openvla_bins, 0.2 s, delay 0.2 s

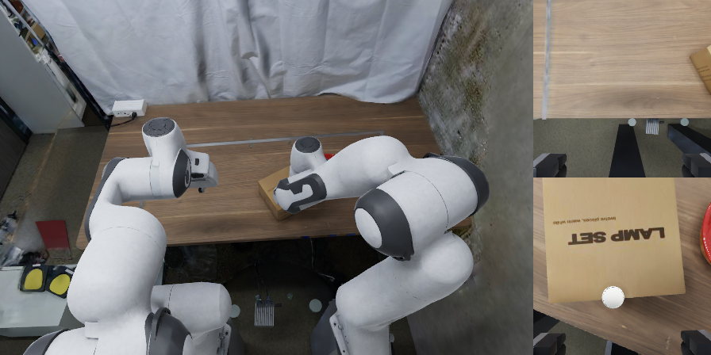R 118 63 1127, 2 54 84, 89 -39 23, 78. L -237 36 952, -1 52 85, 100 -4 3, 78. Camera 1125, -2 -55 -83

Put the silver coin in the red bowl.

129 127 127 128 129 128 255 128 128 128 128 128 128 255
